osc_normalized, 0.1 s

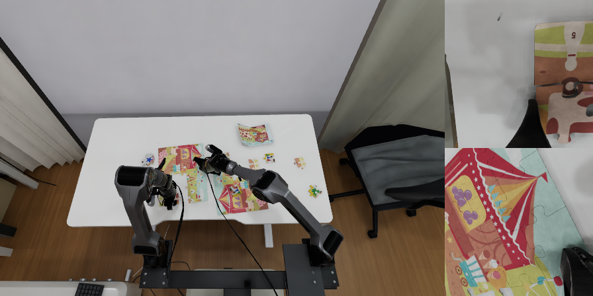R 394 152 15, 31 37 -87, -35 -81 -47, 0. L 239 288 16, 1 0 -100, 99 10 1, 51. Camera -142 33 1144, 50 2 -87, -1 -100 -2

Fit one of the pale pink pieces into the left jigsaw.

[0.000, 0.000, 0.000, 0.000, 0.000, 0.000, 1.00, 0.000, 0.000, 0.000, 0.000, 0.000, 0.000, -0.29]
